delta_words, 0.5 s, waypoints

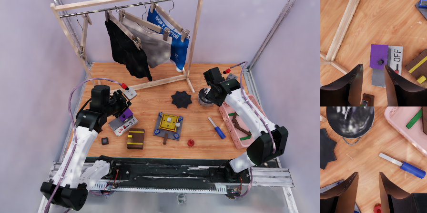R 275 760 493, 32 80 51, 80 6 -60, 29. L -182 713 436, 40 60 70, 66 34 -67, 31. Camera 956, -1 86 51, 100 1 0

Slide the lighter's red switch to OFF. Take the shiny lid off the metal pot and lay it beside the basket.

R left 4 down 78 away 113 tipnear 7 cw 23 tipleft 3 close 1 L left 4 down 51 near 15 tipnear 5 cw 23 tipleft 24 close 1
